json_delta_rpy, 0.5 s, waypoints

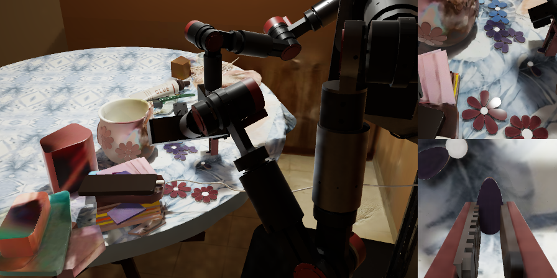R 343 -18 33, -1 1 -100, 54 -84 -2, 10. L 366 170 186, 41 -71 -57, -86 -50 0, 70. Camera 80 914 666, 24 -81 -53, -96 -28 -1

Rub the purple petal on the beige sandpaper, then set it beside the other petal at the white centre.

{"right": {"position": {"x": -6.8, "y": 19.2, "z": 2.8}, "rotation": {"roll": -0.2, "pitch": -0.5, "yaw": -4.4}, "grip": 0.00}, "left": {"position": {"x": 0.0, "y": 0.0, "z": -0.1}}}
